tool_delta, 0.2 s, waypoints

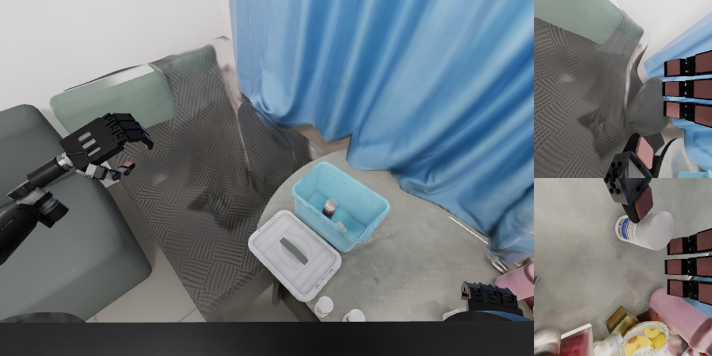R 592 843 141, -34 60 73, 91 2 40, 72, tips -28 91 160, -13 168 192, -19 189 166, -17 207 137. L -440 635 587, 86 51 -10, -21 17 -96, 69, tips -26 -97 158, -16 -169 179, -23 -192 155, -23 -209 125. Base. Camera 917, 1 79 62, 100 -1 0

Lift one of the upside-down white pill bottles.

R500500500500500500499t500500500i500501501 L500500500500500500499t500500501i500500500m500500500
